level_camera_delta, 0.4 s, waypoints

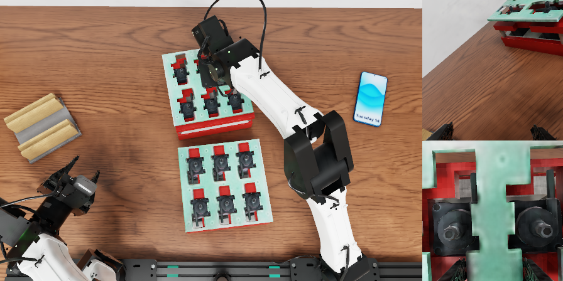R 18 802 452, -7 91 41, 98 0 17, 36. L -269 745 190, 39 27 88, 71 52 -47, 48. Camera 903, 0 95 32, 100 0 0

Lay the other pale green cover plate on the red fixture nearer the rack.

R503509496498500498511 L500500500500500500501
